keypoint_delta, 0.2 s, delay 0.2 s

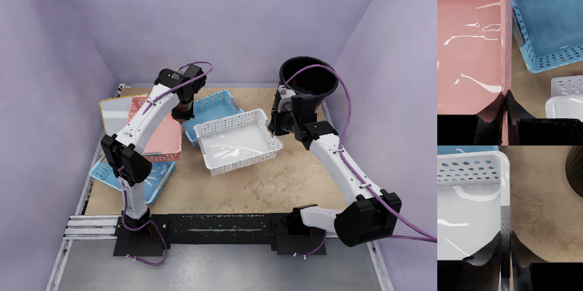R 211 661 454, -30 65 70, 95 13 29, 11. L -143 641 467, -23 90 38, 97 22 7, 4. Camera 857, 0 87 48, 100 0 0

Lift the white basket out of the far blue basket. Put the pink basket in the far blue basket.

R533502431519490518498487509 L540472489545491524556493540
